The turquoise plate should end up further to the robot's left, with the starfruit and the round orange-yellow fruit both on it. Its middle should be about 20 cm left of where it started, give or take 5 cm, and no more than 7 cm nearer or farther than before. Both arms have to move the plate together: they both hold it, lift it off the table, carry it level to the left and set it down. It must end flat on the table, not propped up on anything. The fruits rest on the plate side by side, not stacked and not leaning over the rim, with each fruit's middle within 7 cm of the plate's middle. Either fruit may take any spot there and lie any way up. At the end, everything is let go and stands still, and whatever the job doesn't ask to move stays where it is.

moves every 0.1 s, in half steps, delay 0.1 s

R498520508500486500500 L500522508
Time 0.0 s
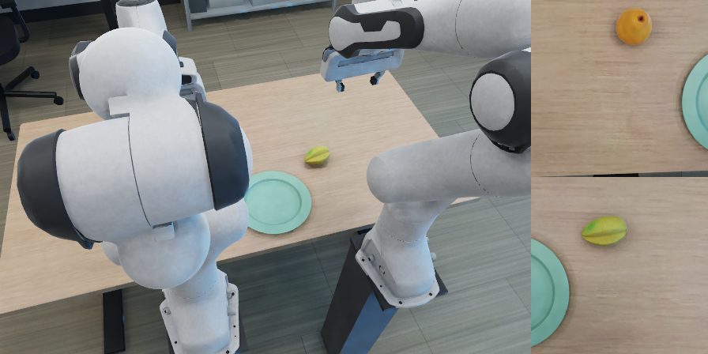C551 R560666458502600498596499529079e592578349 L444667424501600496597500523078e471578316

R498540516500472500500 L501544519
R496556522500462500500 L500572529
R496570524498460499500 L503598536498498499500
R496576522496460499500 L504608538
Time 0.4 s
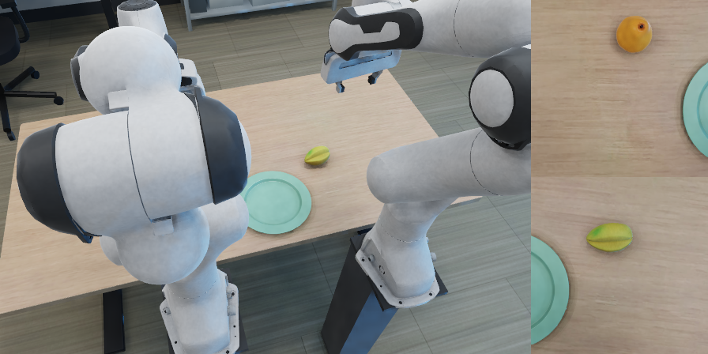C551 R560669460501600500591499541078e591577352 L443671427500600499597500523077e470576320

R498576524495460497500 L508614541
R498574524497460497500 L509612542496498499500
R498572524497462497500 L509610542
R496572522497462497500 L512610540
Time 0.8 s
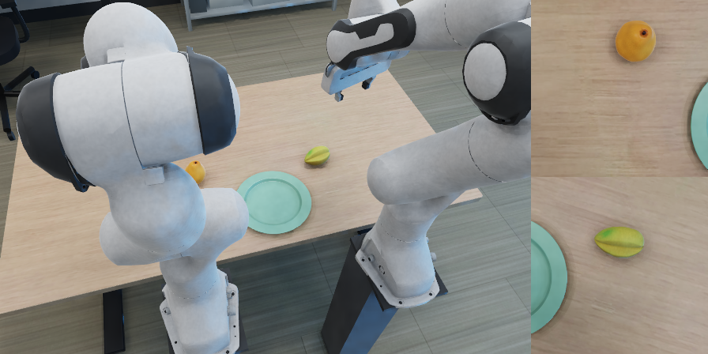C551 R559677463500600500582500558078e590574360 L442685433500600499597500523077e466573334

R496572522497460497500 L512610540496496499500
R497570520497460495500 L511608542497494497500
R499570520497460495500 L511608544497494497500
R498572522497460497500 L510608548
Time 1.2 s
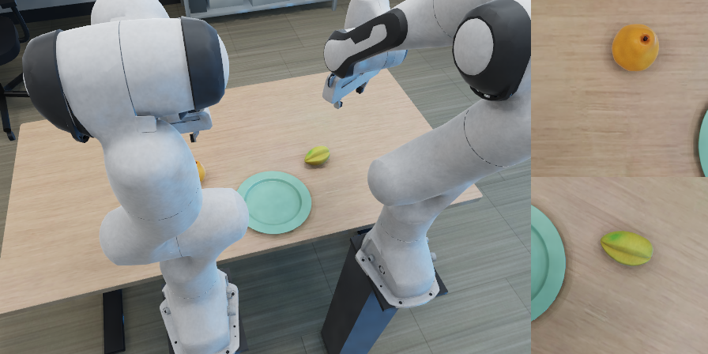C551 R559684466501600500570500571078e589572369 L443699437500600500597500524077e462572351

R498570522499460498500 L509606550498496499500
R498572522499460498500 L509608552
R498572524499460496500 L509610552
R496570524497462495500 L509610550
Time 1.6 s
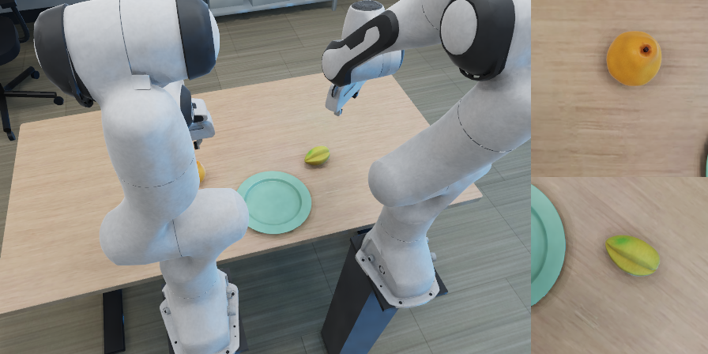C551 R558692469500600500555500583078e587572378 L443712443500600501597500525077e458575368

R496570524497460495500 L507612550498498499500
R495570528497460495500 L507614550
R496566530497460497500 L505610549
R495574534497456497500 L505606545498496501500
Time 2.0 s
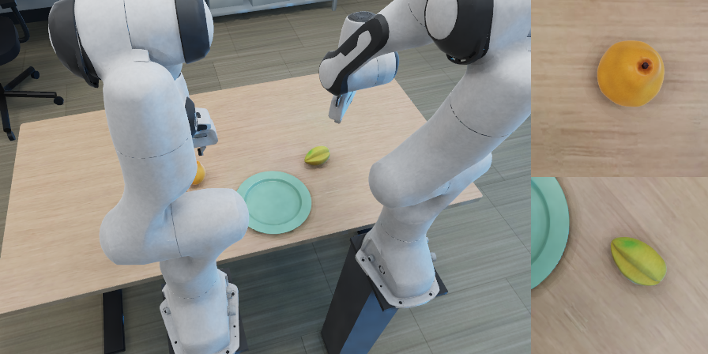C551 R558700471500600500539499592078e583572387 L444725448501600501597499525077e455581384

R494584538497452497500 L505602545
R492592539498448499500 L501576533
R491598541496448499500 L500552523
R491600541496446499500 L499530512
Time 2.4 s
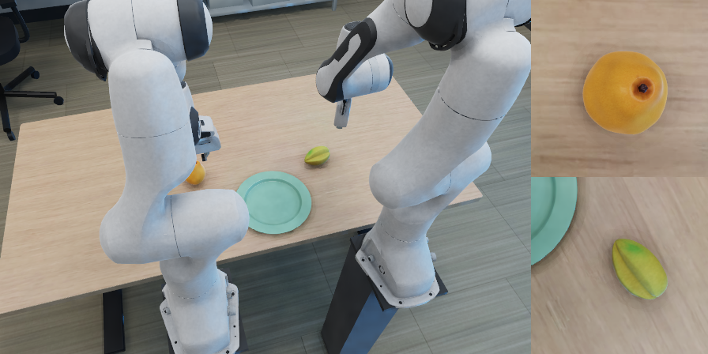C551 R558709475500600501514499599078e578574399 L444736453501600500596499527077e453588395

R489600541496446499500 L498516508
R487600540496446499500 L499510504
R485600540498448499500 L501510502
R490578530498464499500 L501512502
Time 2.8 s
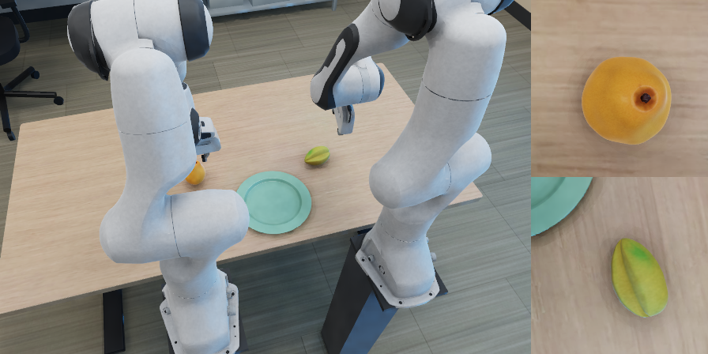C551 R557720480501600501486499599078e573579411 L444736454500600500596500527077e453590397

R490574528498468501500 L502510501
R493566525498470501500 L500508500
R491560525498470501500 L500504500
R493552519498476501500
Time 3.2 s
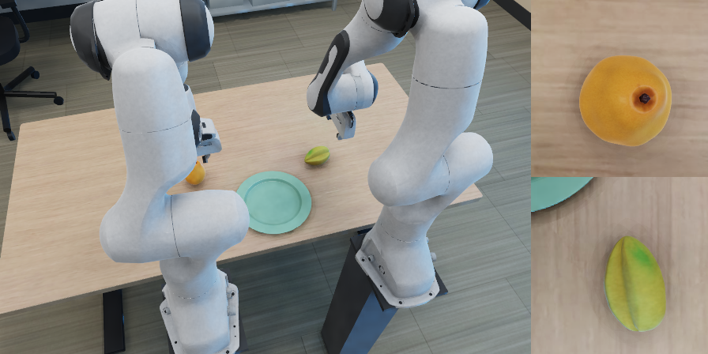C551 R556728483501600501470500595078e570584420 L444738454500600500596500527077e453591398

R493548517498480501500
R494544515498482501500
R494542515499482502500
R494540513499484502500
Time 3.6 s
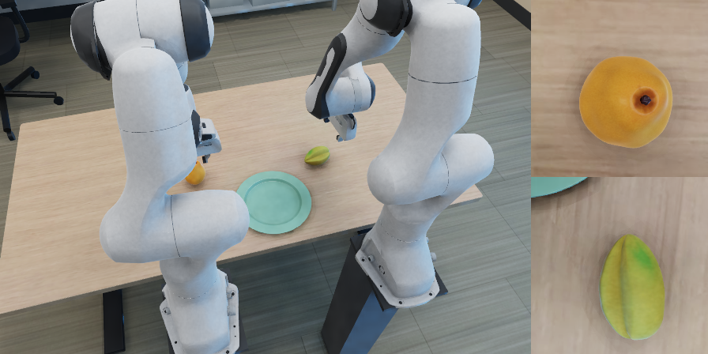C551 R556732485501600500462500592078e569587425 L444738454500600500596500527077e453591398

R494540513499484502500
R495540511499484502500
R495538511498486499500
R495532509498488499500
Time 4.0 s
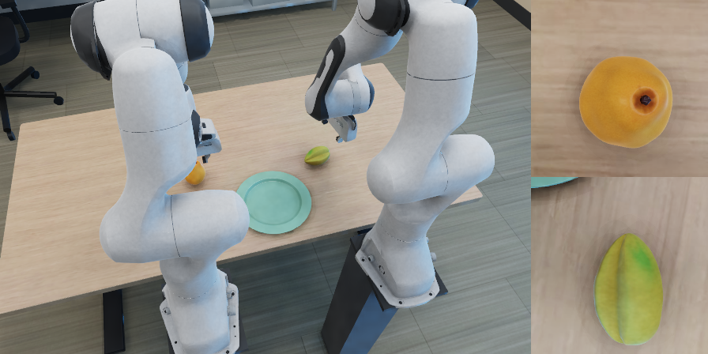C551 R556734486500600500456500590078e569588428 L444738454500600500596500527077e453591398

R496526507498492499500
R497522505500494500500
R497520503
R497520503
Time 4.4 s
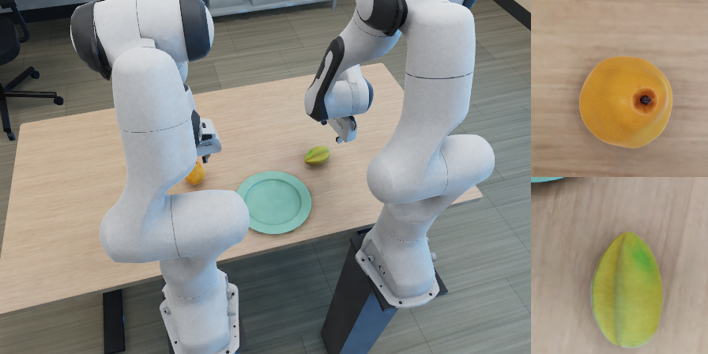C551 R555735487500600500454500589078e569590429 L444738454500600500596500527077e453591398

R499518504
R499516504
R501510504
R499502502
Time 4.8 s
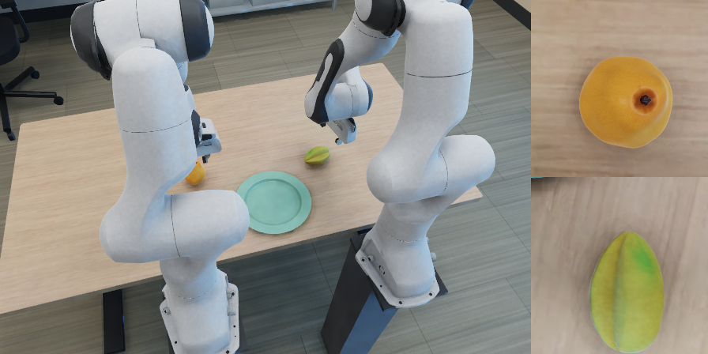C551 R555738487500600500453500588078e569591431 L444738454500600500596500527077e453591398

hold
R500494500
R501494498
R501494498
R501494498
R501494498
R501494498
R501494498
R501494496
R501494496
R501494496
R501494496
R501494496
R501496496
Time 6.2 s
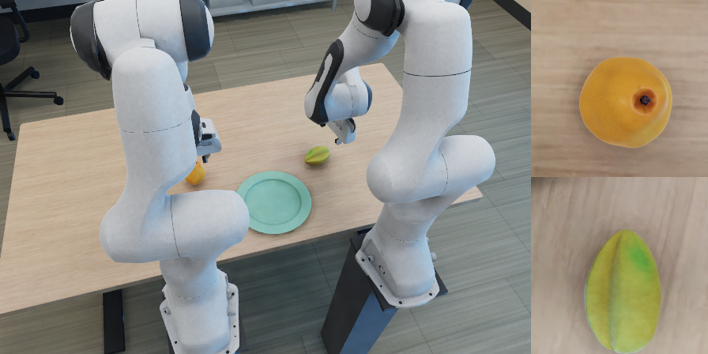C551 R555738488500600500453500588078e569592431 L444738454500600500596500527077e453591398

R502498494
R502500494
R502500494
R502500494
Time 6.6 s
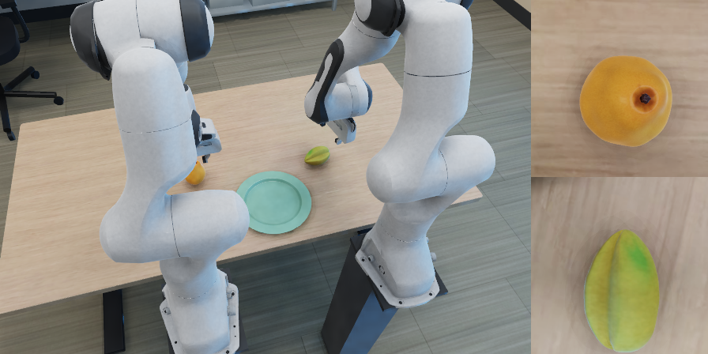C551 R555738487500600500453500588078e569591431 L444738454500600500596500527077e453591398

hold
R489518493 L498514516
R480538490 L496526532
R468564487 L491548547
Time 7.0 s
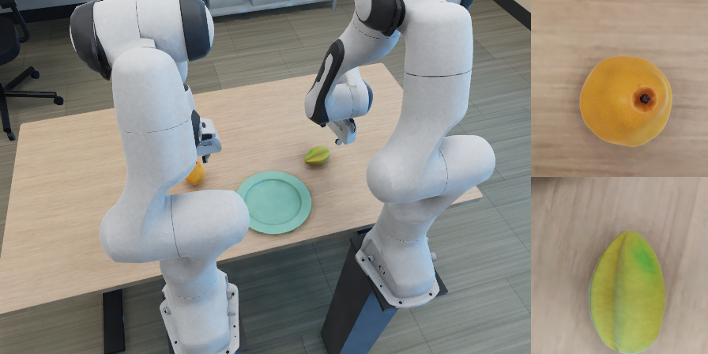C551 R555738486500600500453500588078e569592432 L444737454500600500596500527077e453591399

R460590487500504500500 L490572561
R459602491 L489586565
R466610497 L492598554
R475604508 L493598542
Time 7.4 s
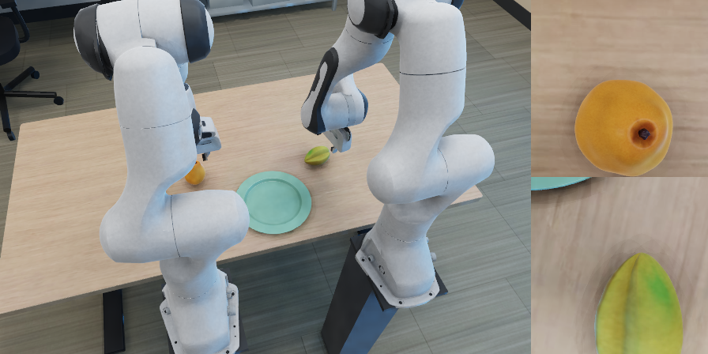C551 R551746482500600499452501588078e566596435 L443743460500600500596500527077e452596403

R481594518 L496590532
R484578521 L495572526
R486568521 L496562524
R487560519 L496554524
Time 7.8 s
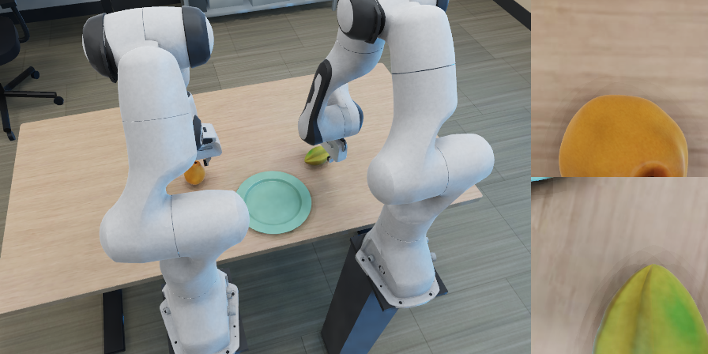C551 R550754482500600499452501588078e563603441 L443751461500600498596500527077e451602409

R485556519 L496548522
R485554517 L494548521
R486548515 L495544519
R488550515 L495544519
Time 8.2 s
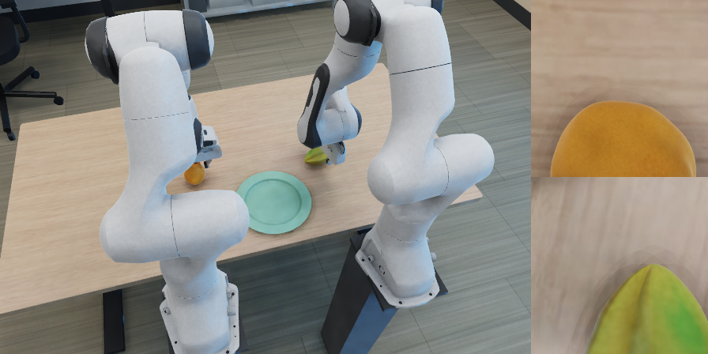C551 R550758482500600499453501588078e563606443 L443754462500600498596500527077e450605411

R488550513 L495546519
R488552513 L495546519
R488546515 L495542517
R488542515 L495538517
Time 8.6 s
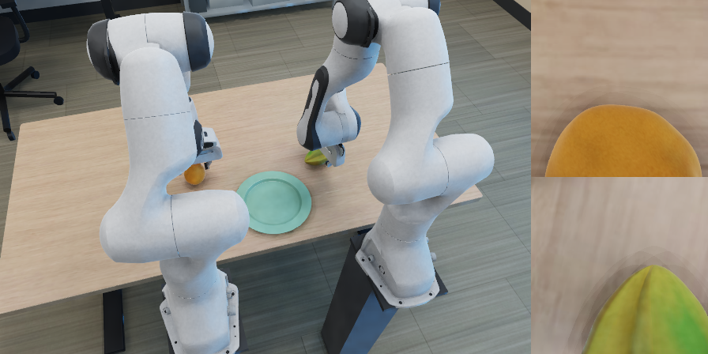C551 R549760482500600499453501588078e562608444 L443756462500600498596500527077e450606412

R488538515 L495534517
R488534515 L495530517
R488532513 L495528517
R490532514 L496528515
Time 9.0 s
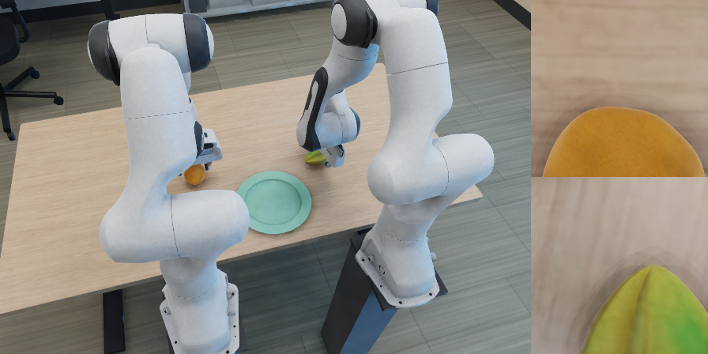C551 R549760483500600499453501588078e562609445 L443756462500600499596500527077e450608413

R491532510 L496528514
R497528505 L495524509
R499520502 L497514505
R502508501 L498504501
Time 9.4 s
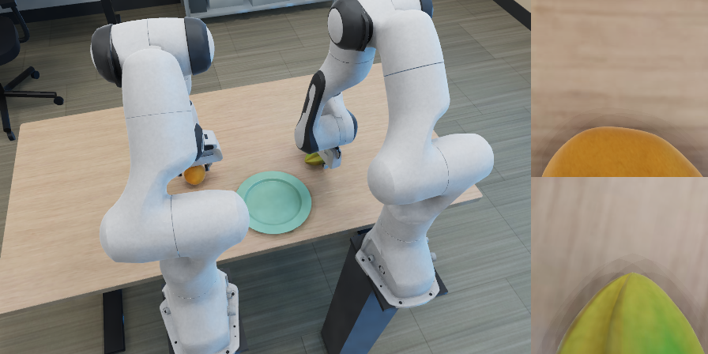C551 R547765484500600500454500589078e561612447 L443760464500600500596500527077e450610414

R504496501
R504490501 L499498496
R504490499 L500498494
R504490499 L500498494
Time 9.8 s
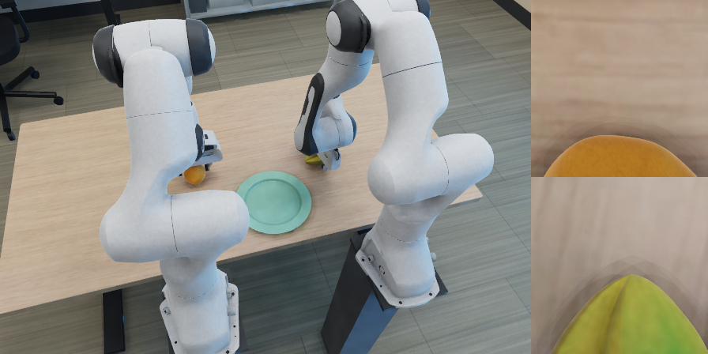C551 R548766484500600500454500589078e560614447 L442760465500600500596500527077e450611415

R504490499 L500498494
R502490499 L500498494
R502490499 L502498494
R501490498 L502498494
R501490496 L502498494
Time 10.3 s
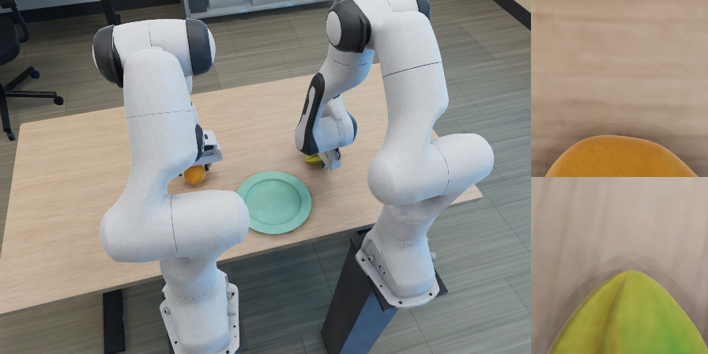C551 R548765484500600500454500589078e560614447 L442760465500600500596500527077e450611415

R502492494 L502498494
R502494492 L501498496
R503496490 L501496496
R503498490 L501496496
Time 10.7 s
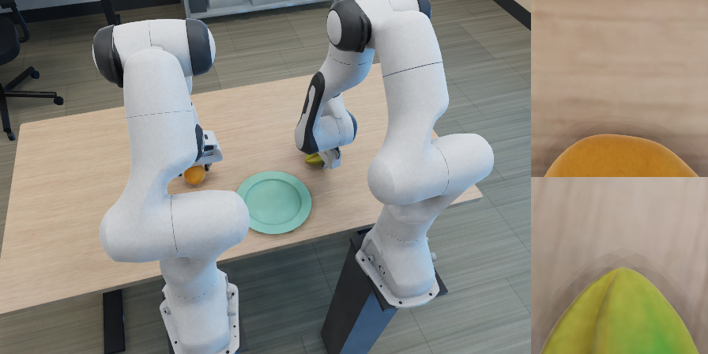C551 R548765485500600500454500589078e560613447 L442760464500600500596500527077e450611415

R502498494 L501496496
L501496496
L501496498
L501496498
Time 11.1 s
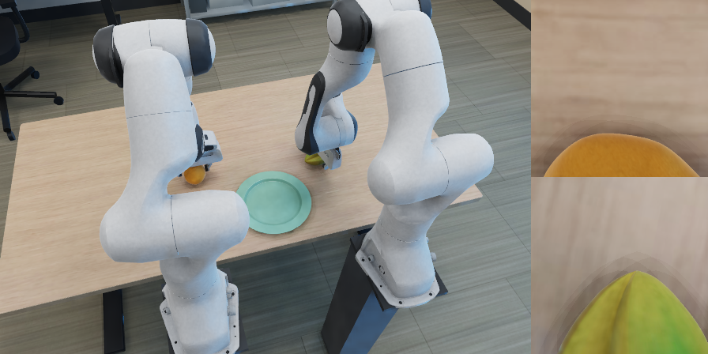C551 R548764484500600500454500589078e560612447 L442760464500600500596500527077e450611415

L501496498
L501496498
R500502500500500500495 L501496498500500500495
R500502500500500500495 L501496498500500500495
R500502500500500500495 L501496498500500500495
R500502500500500500495 L499498498500500500495
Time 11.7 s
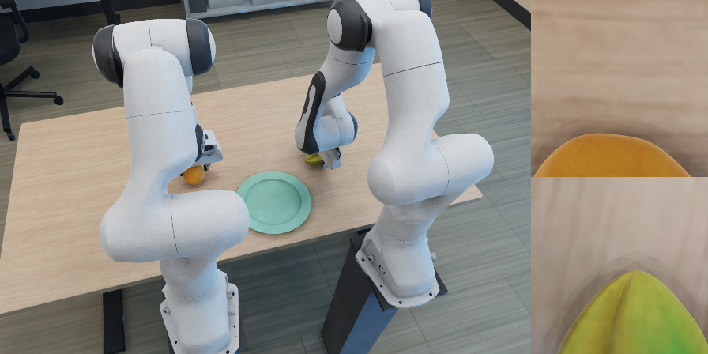C551 R548764484500600500454500589071e560612447 L442760464500600500596500527070e450611415

R500502500500500500495 L499498498500500500495
R500502500500500500495 L501498498500500500495
R500502500500500500495 L501498498501500498495
R500502500500500500495 L501498498501500498495
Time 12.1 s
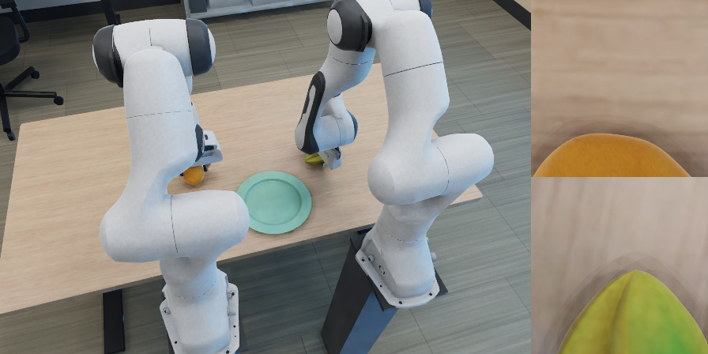C551 R548764484500600500454500589056e560612447 L442760464500600500596500527068e450611415

R500502500500500500495 L501496498501500498495
R500502500500500500495 L501496498501500498508
R500502500500500500495 L501496498
R500502500500500500495 L500498500
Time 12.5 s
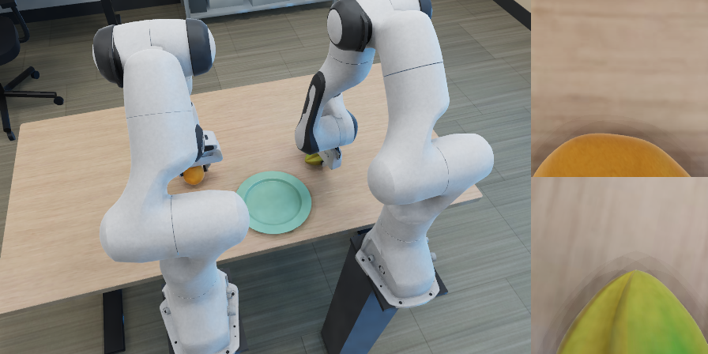C551 R548764484500600500454500589053e560612447 L442760464500600500596500527067e450611415

R500502500500500500495
R500502500500500500495
R500480500500500500508 L501474502
R498460499 L501450502
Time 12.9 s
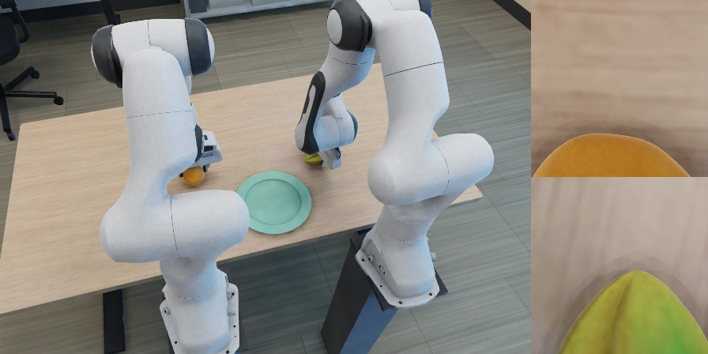C551 R548764484500600500454500589052e560611446 L442760463500600500596500528068e450609414

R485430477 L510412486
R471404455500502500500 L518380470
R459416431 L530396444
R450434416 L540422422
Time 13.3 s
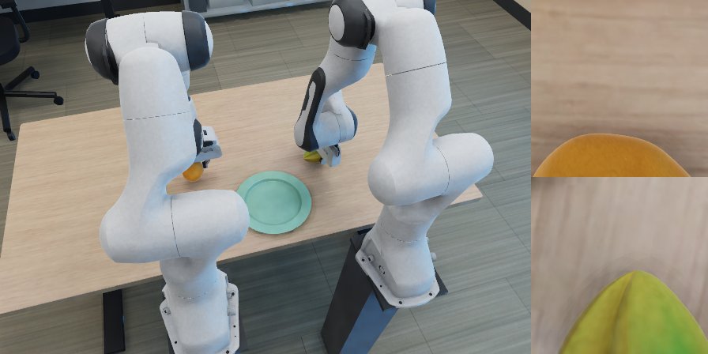C551 R545757481500600500454500589052e559606442 L444750461501600500596499527068e451603409

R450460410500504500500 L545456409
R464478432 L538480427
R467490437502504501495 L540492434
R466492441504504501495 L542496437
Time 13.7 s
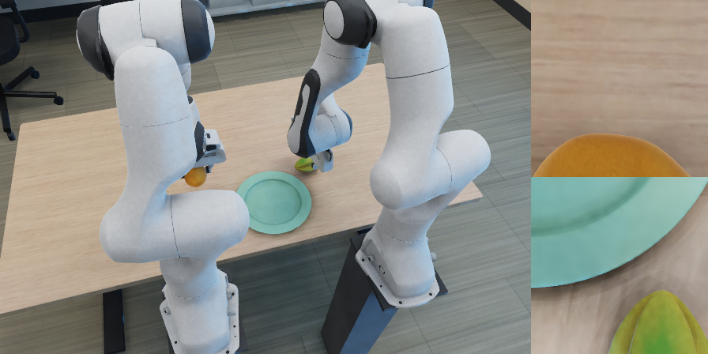C551 R537752468501600498454502589046e554600435 L449745447501600498597499526068e453595402

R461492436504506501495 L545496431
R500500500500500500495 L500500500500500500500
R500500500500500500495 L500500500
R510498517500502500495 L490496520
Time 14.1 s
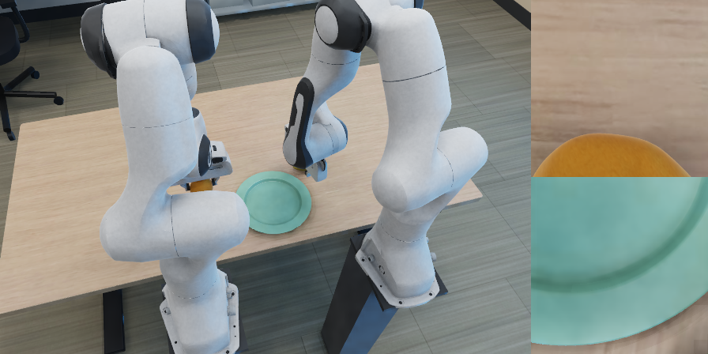C551 R534753462502600498454503589026e551600433 L452746440502600498597499526068e454594402

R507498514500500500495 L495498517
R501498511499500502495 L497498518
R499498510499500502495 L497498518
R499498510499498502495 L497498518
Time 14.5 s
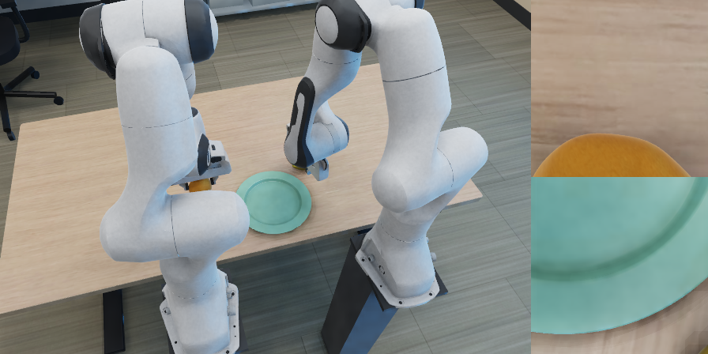C551 R535753462502600498455503589023e551600433 L452746440502600498596499526068e454594402

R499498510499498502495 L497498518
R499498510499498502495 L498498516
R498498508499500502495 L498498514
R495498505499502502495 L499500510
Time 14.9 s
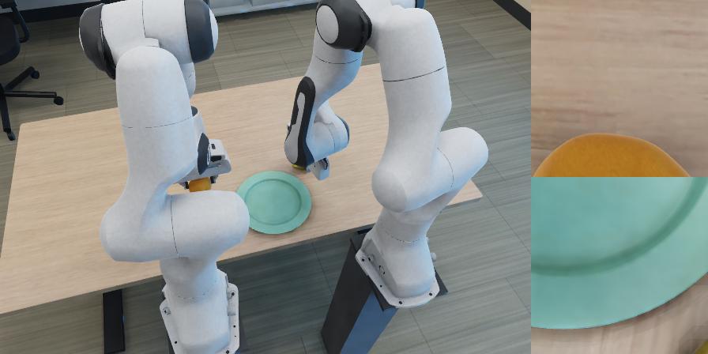C551 R536753463502600498454503589000e551600433 L452746441502600499596499526068e454594402

R494500500 L499500504
R494500498
hold
hold
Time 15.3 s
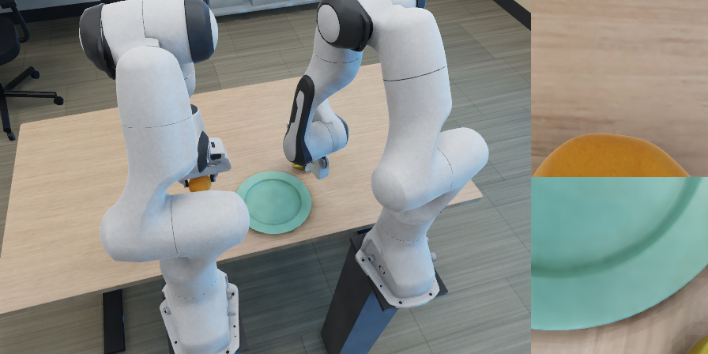C551 R535753464501600498455503589000e552600433 L452746442502600498597499526068e454594402

hold
hold
R501478502502500501540
R503458503502502501540
R518432526502504501540
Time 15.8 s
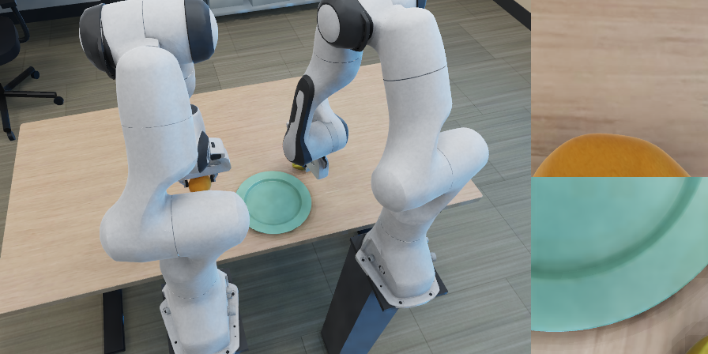C551 R534752464501600498455502589031e553598432 L452746442502600498597499526068e454594402

R534412544502506501540
R547420556502506501533
R551438557504504501519
R547462548
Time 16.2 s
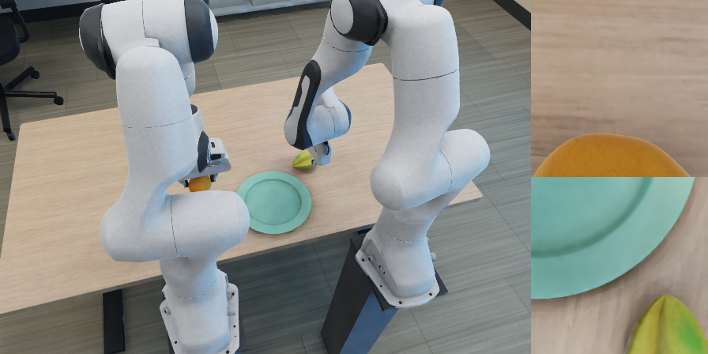C551 R538741473500600499458501591076e559593429 L452746442502600498597499526068e454594402

R538482537502502501500
R524494525
R517498523
R509498521
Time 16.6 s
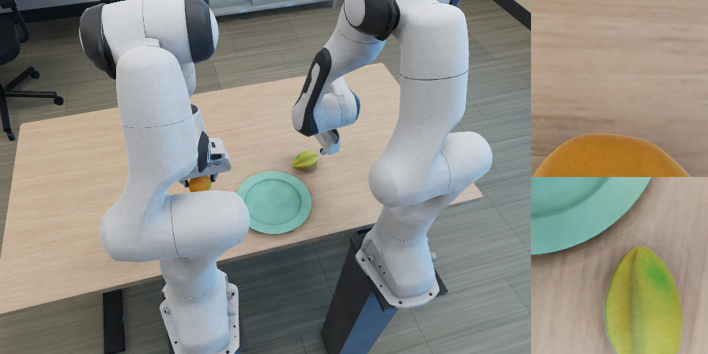C551 R544738478499600499460500592076e564590428 L452746442502600498597499526068e454594402

R507498521
R507498519
R507498519501500498500
R510498517
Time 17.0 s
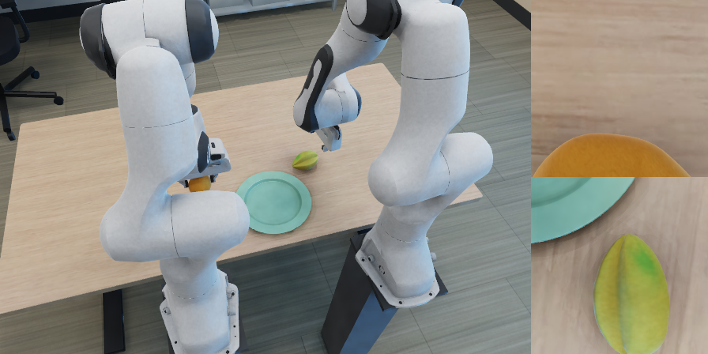C551 R545738480499600499460500592076e565590428 L452746442502600498597499526068e454594402

R508500515
R507500512
R506502508
R505502505
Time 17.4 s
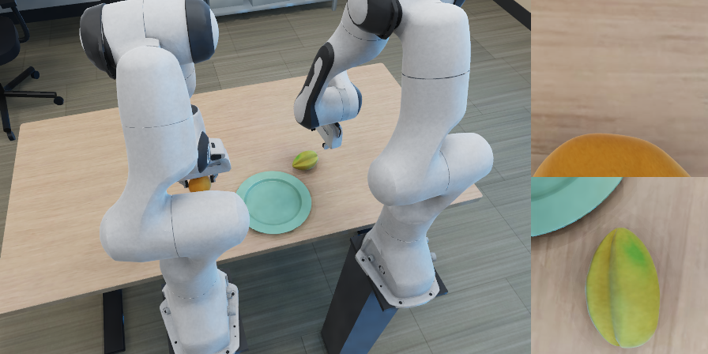C551 R545737482499600499461500592076e565590429 L452746442502600498597499526068e454594402

R503504503
R504504501
R504504501
R504504501
R504504501
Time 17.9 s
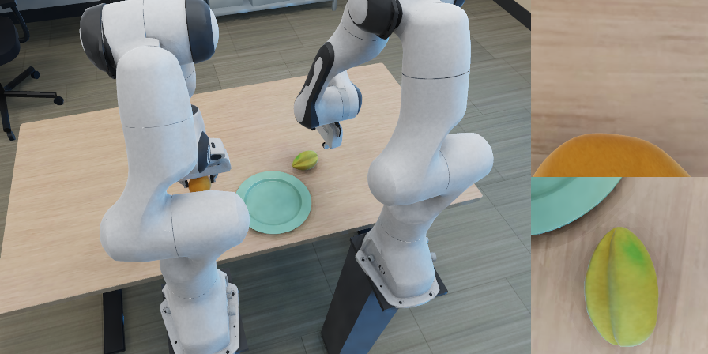C551 R545737482499600499460500592076e565590429 L452746442502600498597499526068e454594402

R506504502
R504504501
R502504501
hold
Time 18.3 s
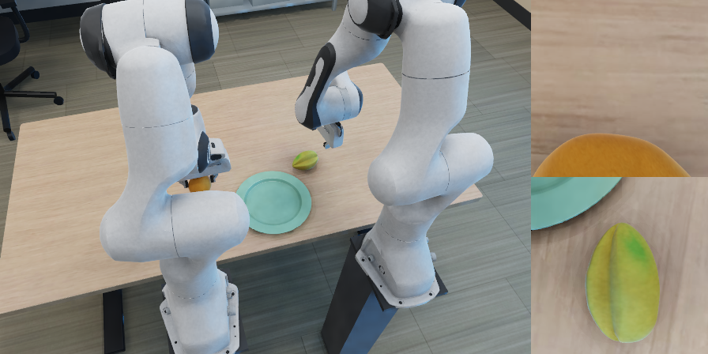C551 R546737482500600500459500591076e565590429 L452746442502600498597499526068e454594402

hold
hold
hold
hold
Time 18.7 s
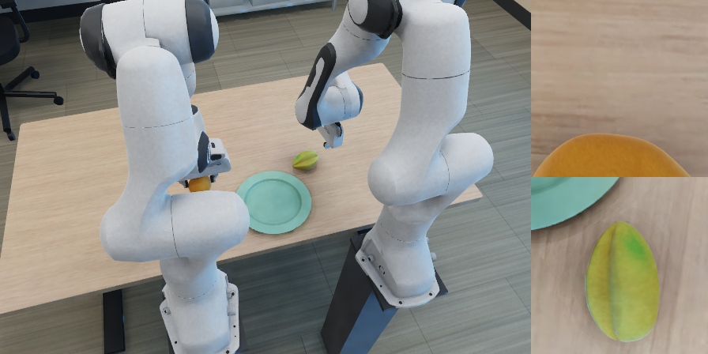C551 R546737482500600500460500592076e565590429 L452746442502600498597499526068e454594402

hold
hold
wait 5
R485518500502496501500
R474536497502494501500
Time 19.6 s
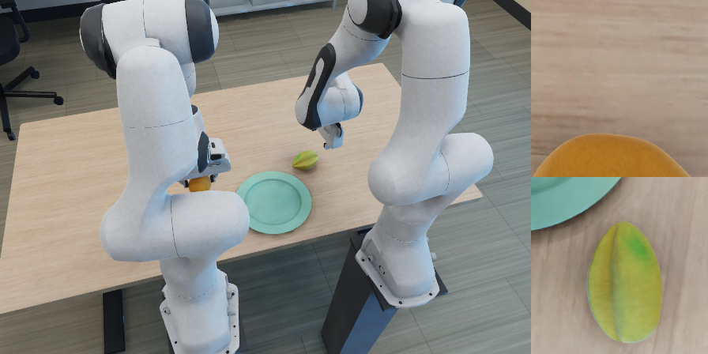C551 R546738482500600499460501591076e565591430 L452746442502600498597499526068e454594402

R462562494502492501500
R454584494501490502500
R456588494501490502500
R467588499501492502500
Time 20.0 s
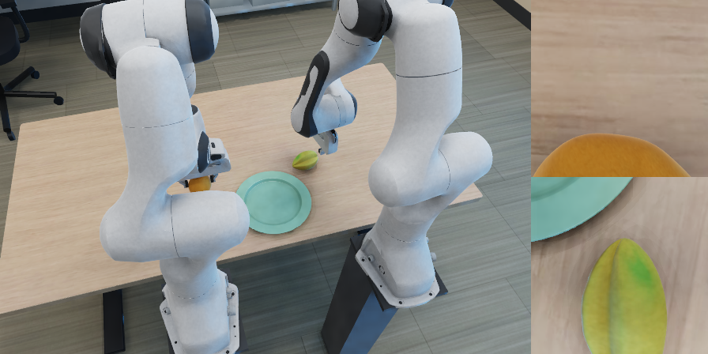C551 R541746480500600499455501589076e561597434 L452746442502600498597499526068e454594402

R477578502
R484564506
R488546507
R490534508
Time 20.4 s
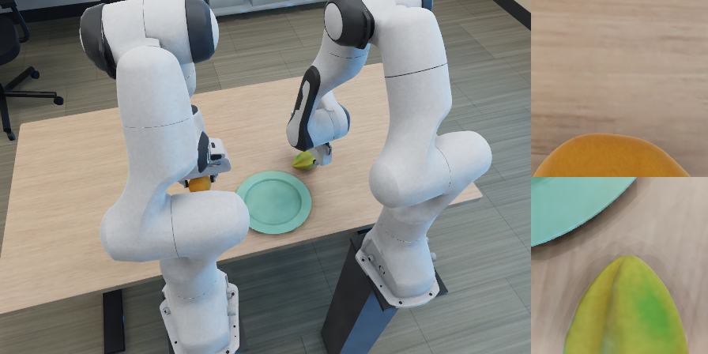C551 R539757480500600499453501588076e557605440 L452746442502600498597499526068e454594402

R492526506
R492522506
R493520504
R493514504
